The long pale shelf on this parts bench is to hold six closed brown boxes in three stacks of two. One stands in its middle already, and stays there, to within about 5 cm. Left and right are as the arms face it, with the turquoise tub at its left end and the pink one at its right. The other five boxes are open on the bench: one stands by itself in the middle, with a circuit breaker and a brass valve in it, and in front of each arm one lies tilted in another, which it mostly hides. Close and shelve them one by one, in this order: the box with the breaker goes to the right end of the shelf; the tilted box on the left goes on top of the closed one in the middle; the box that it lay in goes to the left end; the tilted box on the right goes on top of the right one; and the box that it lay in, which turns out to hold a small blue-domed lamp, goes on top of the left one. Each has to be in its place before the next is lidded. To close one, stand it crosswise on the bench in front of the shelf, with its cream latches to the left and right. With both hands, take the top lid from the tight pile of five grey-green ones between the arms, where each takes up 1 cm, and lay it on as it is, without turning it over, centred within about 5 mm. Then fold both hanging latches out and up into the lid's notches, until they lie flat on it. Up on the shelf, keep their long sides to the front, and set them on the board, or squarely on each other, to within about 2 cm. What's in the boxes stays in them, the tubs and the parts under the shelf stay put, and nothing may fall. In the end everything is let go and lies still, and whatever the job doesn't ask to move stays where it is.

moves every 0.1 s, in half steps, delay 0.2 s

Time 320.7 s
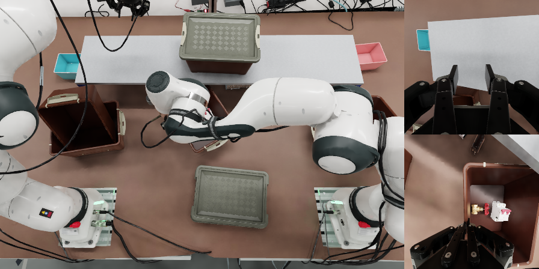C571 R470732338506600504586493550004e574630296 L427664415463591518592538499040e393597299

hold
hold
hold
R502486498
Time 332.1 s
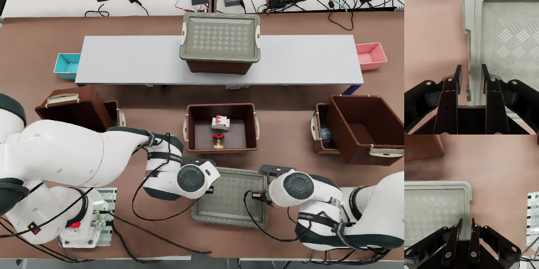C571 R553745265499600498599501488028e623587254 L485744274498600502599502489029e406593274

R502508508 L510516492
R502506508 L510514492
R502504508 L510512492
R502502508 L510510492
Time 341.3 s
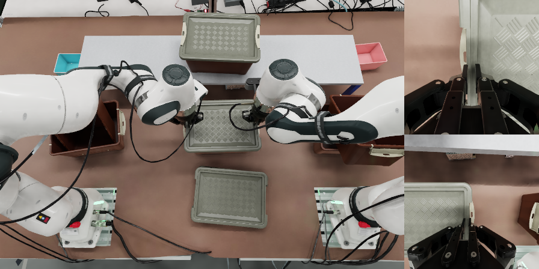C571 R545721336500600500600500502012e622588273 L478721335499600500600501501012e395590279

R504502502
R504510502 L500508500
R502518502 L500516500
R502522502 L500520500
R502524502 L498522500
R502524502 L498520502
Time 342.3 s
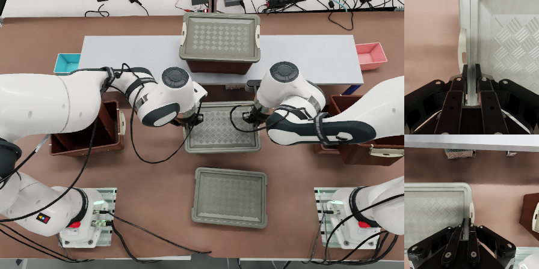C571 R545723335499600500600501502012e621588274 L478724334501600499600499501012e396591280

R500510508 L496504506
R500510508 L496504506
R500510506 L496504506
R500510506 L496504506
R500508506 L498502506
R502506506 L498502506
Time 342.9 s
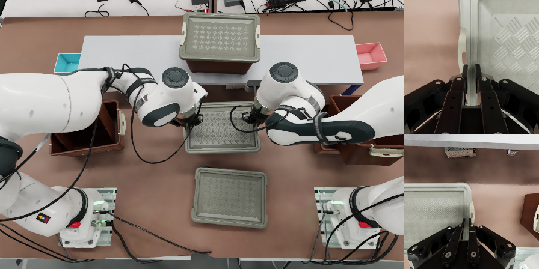C571 R545724335499600500600501502012e621588274 L478725334501600499600499501012e396591280

R502504506 L500500504
R504502504
hold
R504500500
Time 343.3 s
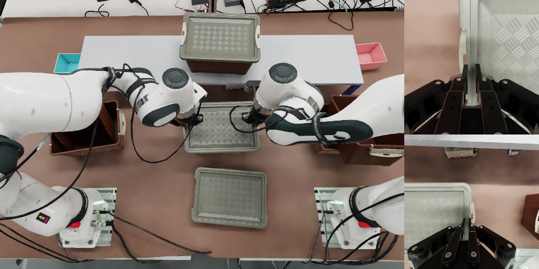C571 R545725336499600500600501502012e620588275 L478725335500600499600500501012e396591281

R504498500
R504498498
R504498498
R504500498
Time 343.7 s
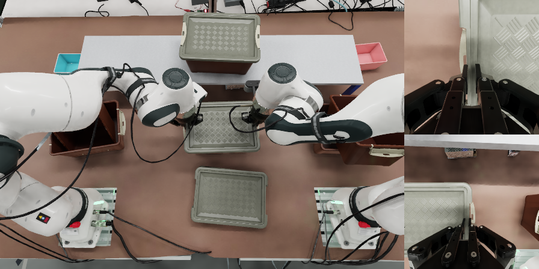C571 R545725336499600500600501502012e620589276 L478725335500600500600500501012e396591281

hold
hold
R502500500500500500516 L500498500500498500516
R502500500500500500516 L500498500500498500516
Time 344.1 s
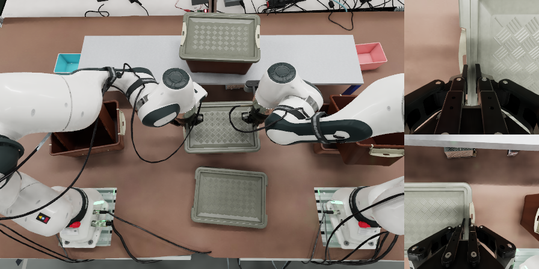C571 R545725336500600500600500502012e620589276 L478725335500600500600500501012e396591281

R502500500500500500516 L498498500500498500516
R492496502500500502508 L504498500500500498508
R482494500 L512496498
R482494498 L510496496
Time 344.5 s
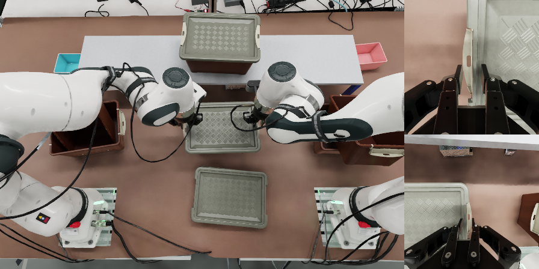C571 R548726336502600499600498501028e620589276 L476726335499600499600501502028e396591281

R482494498 L510496496
R482494498 L510496496
R482494498 L510496496
R486496498 L508498498
R490498498 L506498498
R494496498 L504496498
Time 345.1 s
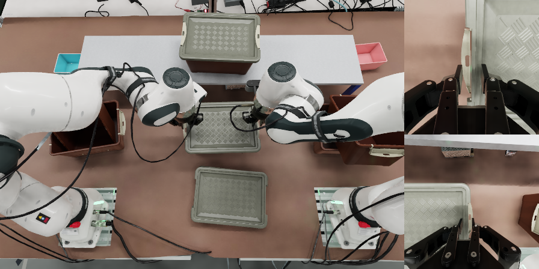C571 R546725336501600500600499502028e620589276 L477725335499600500600501502028e396591281

R496494498 L502492498
R498488498 L500486498
R500482496 L500480498
R502472496 L498474498
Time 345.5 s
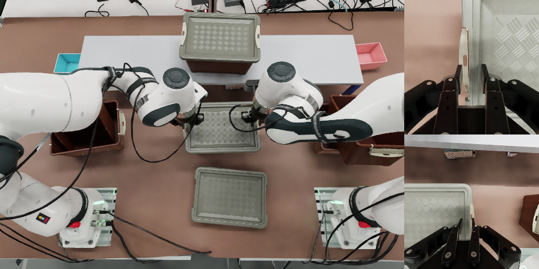C571 R545725337501600500600499502028e620589276 L478725335500600500600500501028e396591281

R504464494 L496468496
R498456492498500504500 L484462496
R492452490498500506500 L476458494496502500500
R466460489498500518490 L474464496496504486511
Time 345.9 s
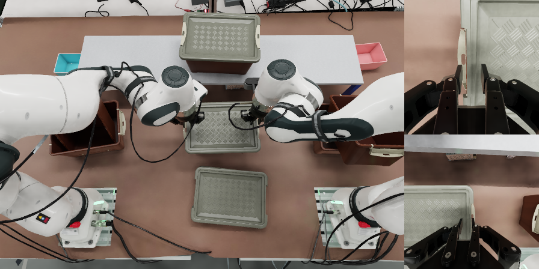C571 R544722337500600500600500501028e621588275 L479721335501600501600499502028e395590278

R442472489497498528490 L472472497496506474511
R416486490499498540481 L470486499497506458525
R400500494499500548490 L468496501499508450515
R404514494499500546482 L466502503503508444529
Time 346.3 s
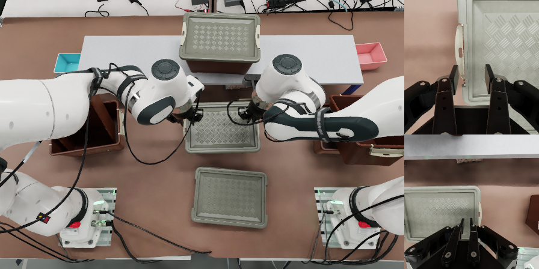C571 R535716337486599500599514501018e621588272 L479715334514599497599486500040e392588272

R410526494499500542490 L466504503503508444517
R438538497497500530491 L474504502503508444528
R460546499498500518500 L480504498503508444516
R482548502498500508500 L486514500505502448519
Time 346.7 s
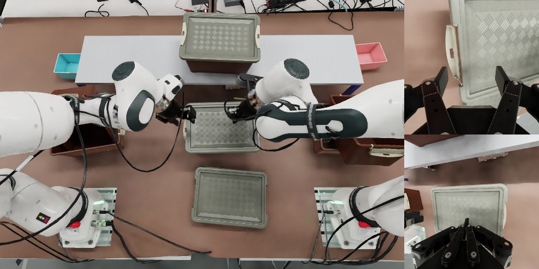C571 R521716336465594500594535501000e619589274 L477715335541591495591459498068e388587267

R490546504 L490526500505498454507
R492532504 L494548496503492464506
R492520502 L498568498503488472500
R492510502 L502580498500488478500
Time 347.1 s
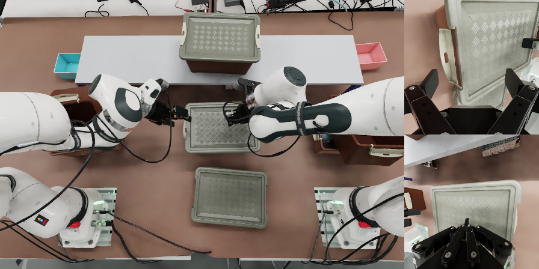C571 R519722335460592499592540501000e616590279 L476717335564577498577436496088e387587268

R492504502 L504584500500488482500
R494502502 L510574502498492486500
R496504500 L514560506498496488500
R496504500 L522544510500498490500
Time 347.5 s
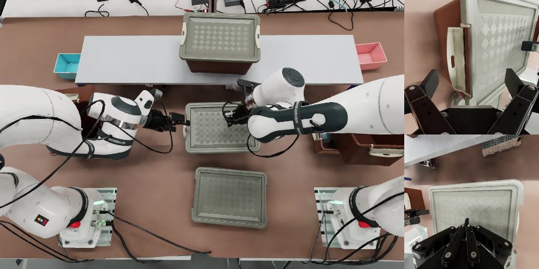C571 R518723336460592499592540501000e615591281 L475726334573568504568427500088e390588274

R498506500 L526536514500500492500
R498504502 L534528515
L538524513
L542520511
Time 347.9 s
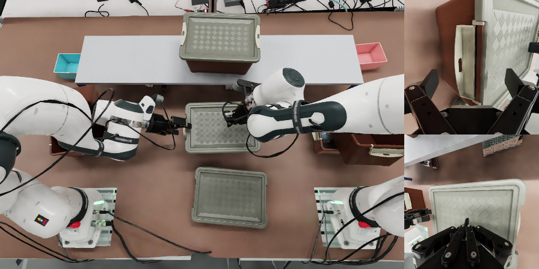C571 R518724336460591499591540501000e615591281 L477731333576565504565424501088e394590281

L542520507
L538520507
L534520507
L530522507
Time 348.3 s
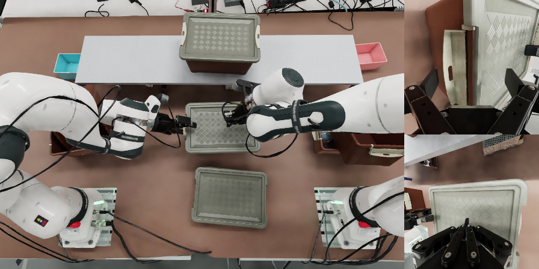C571 R518724336459591499591541501000e615591281 L483732334577564504564423501088e396592284

L528522507
L520522504
L512522504
L510518504
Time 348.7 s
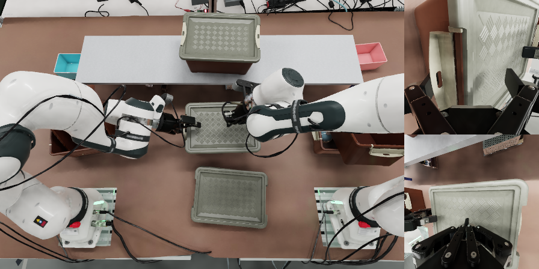C571 R518724336459591499591541501000e615591281 L487732335577563504564423501088e398593285

L508516504
L506516504
L506516504
L506516504
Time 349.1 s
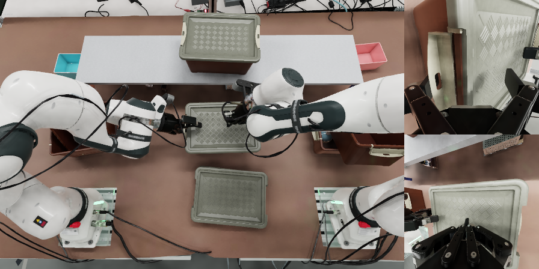C571 R518724336459591499591541501000e615591281 L487733335577564504564423501088e398593286

L504514502
L502508502
hold
hold
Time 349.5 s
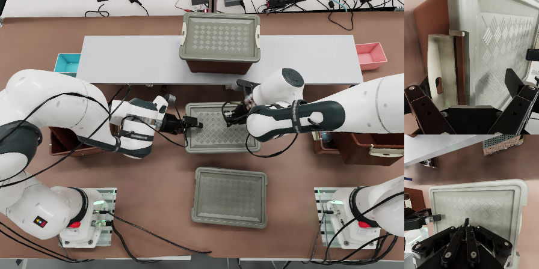C571 R518724336459591499591541501000e615591281 L488735335577564504564423501088e400594287

L498496500
L496496500
L496496498
L496496498
L496496498
L496496498
L496496498
L496496498
R502504498 L498488498
R504510498 L500480498
R504516498 L496474498
R504520498 L492470496
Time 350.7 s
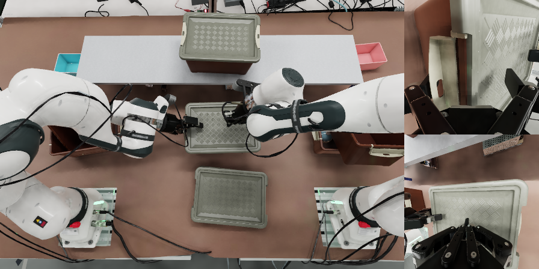C571 R518724336459591499591541501000e615591281 L488735335576564504564423501088e400594288

R504522498 L486470494
R502524498 L484468492
R500522498 L482466492
R500518498 L482462494
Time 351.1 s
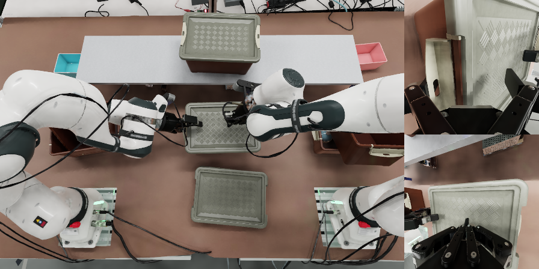C571 R518725336459591499591541501000e614591282 L487733336576565505565424500088e399593286

R500514498 L482460494
R498512498 L482458494
R498512498 L484458494
R498512498 L488456496
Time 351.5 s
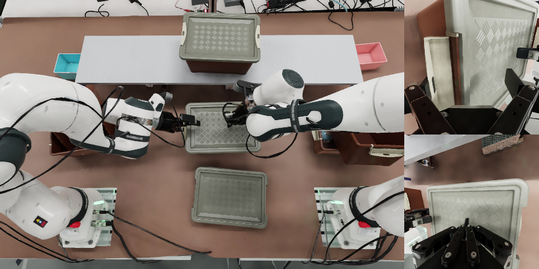C571 R518726336459591499591541501000e614592282 L485730336576565506565424500088e396592283

R498512496 L494452496
R498512496 L500450496
R500512496 L506450496
R500512496 L510452496
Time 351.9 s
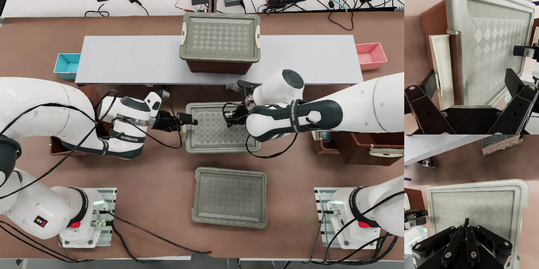C571 R518726336459591499591541501000e614592282 L483726336575566506566425501088e394590279

R500504494 L514454494
R500498494 L512460492
R500482494 L506458490496502504500
R500468494 L502454490496502510500
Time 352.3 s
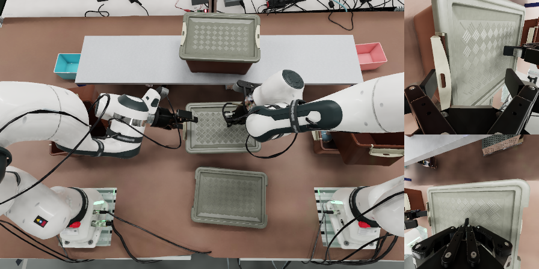C571 R518726336459591500591541501000e614592282 L484721336576565506565424500088e392589275

R526444494496498504516 L496452488496502520492
R550420495492496508516 L492454486495502528492
R584414498492502516540 L490464482495502538475
R612420500494508522528 L490472480493502544482
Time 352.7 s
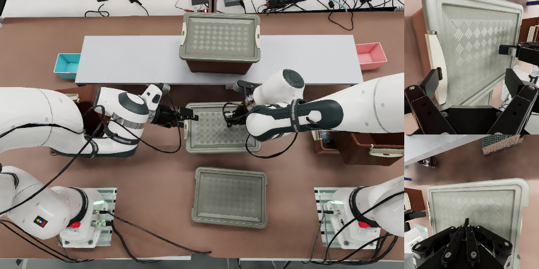C571 R519725336458591498591542501006e615591281 L484716336572569504569428501084e390587271

R636444498495518528540 L516490484493502542462
R646466493495524532540 L542504491495500536477
R630490488499520534540 L576518501497498528460
R606504488503514534535 L604530510498498524473
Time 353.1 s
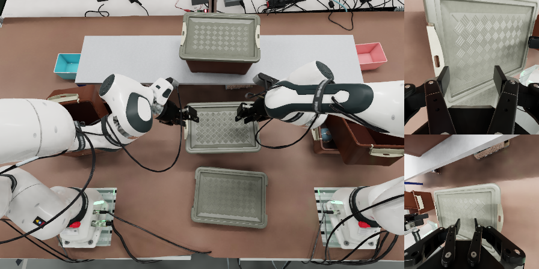C571 R535718338445584498583554492053e623587271 L485712333554584501584446500047e389587267

R564520489509500532521 L614542516496498520460
R530534493513490530508 L616552520496498518473
R504538498516484526500 L590558522496498512481
R490546504514484524500 L564560519496498508500
